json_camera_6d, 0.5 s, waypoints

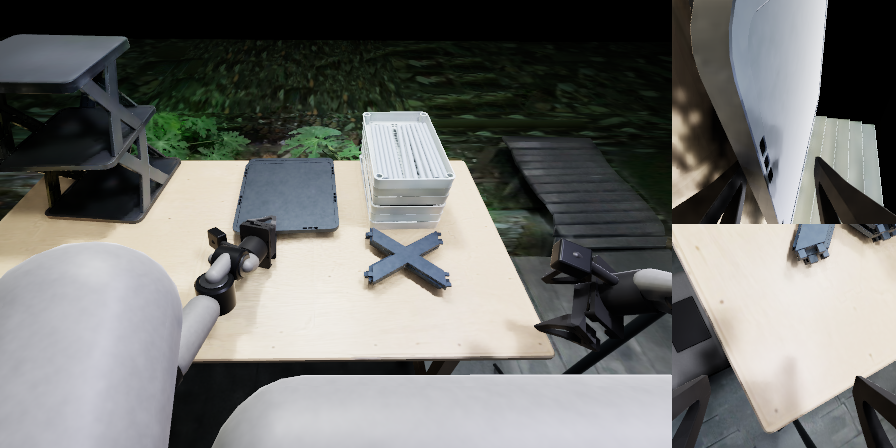R 345 129 543, -46 31 83, 45 -73 52, 90. L -151 7 779, 23 -47 85, 7 -86 -50, 42. Base. Camera 607, 1 -69 -72
{"right": {"position": [0.345, 0.129, 0.543], "rotation": [-0.767, -0.611, -0.194, 0.448, -0.727, 0.521], "gripper": 0.090}, "left": {"position": [-0.151, 0.007, 0.779], "rotation": [-0.970, -0.177, 0.167, 0.071, -0.862, -0.501], "gripper": 0.042}, "base": [0.000, 0.000, 0.000]}

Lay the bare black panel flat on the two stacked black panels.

{"right": {"position": [0.345, 0.129, 0.543], "rotation": [-0.767, -0.611, -0.195, 0.447, -0.727, 0.521], "gripper": 0.090}, "left": {"position": [-0.165, 0.030, 0.736], "rotation": [-0.970, -0.183, 0.162, 0.083, -0.869, -0.487], "gripper": 0.042}, "base": [0.000, 0.000, 0.000]}
